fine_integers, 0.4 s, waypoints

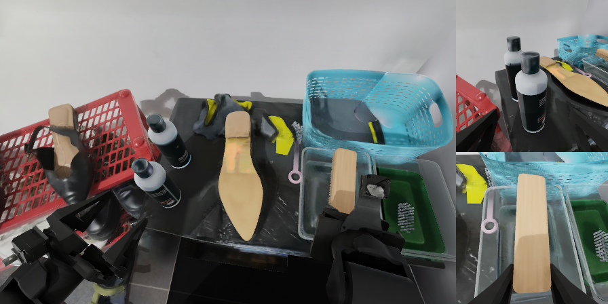R 412 -83 75, 66 -13 -74, -13 -99 6, 38. L 362 276 122, 89 -41 -18, -42 -91 -2, 81. Camera 310 66 480, 44 13 -89, 14 -99 -8
41164,-8289,7524,28325,-1475,10951,3842,36179,27646,12185,21765,-4969,18139,8070

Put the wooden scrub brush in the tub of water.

41031,-8088,3556,28778,-1495,9318,5355,36188,27643,12183,21763,-4971,18138,8236
